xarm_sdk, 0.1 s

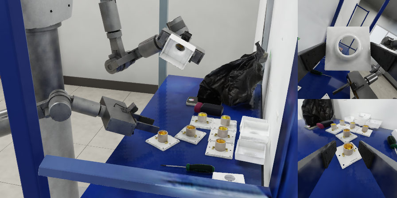R 391 -3 67, 78 46 -42, 51 -86 1, 47. L 460 45 314, 9 -99 14, -89 -2 45, 86. Camera 635 -953 604, -24 88 -41, 97 26 0
right.set_servo_cartesian([390.8, -2.9, 66.9, 179.2, -65.4, 31.5])
right.set_gripper_position(428)
left.set_servo_cartesian([459.7, 45.4, 313.5, 73.3, -61.8, 20.3])
left.set_gripper_position(774)

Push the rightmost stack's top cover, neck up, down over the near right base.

right.set_servo_cartesian([390.6, -2.7, 67.0, 179.3, -65.5, 31.5])
right.set_gripper_position(434)
left.set_servo_cartesian([458.3, 44.1, 311.3, 73.7, -61.6, 19.6])
left.set_gripper_position(634)
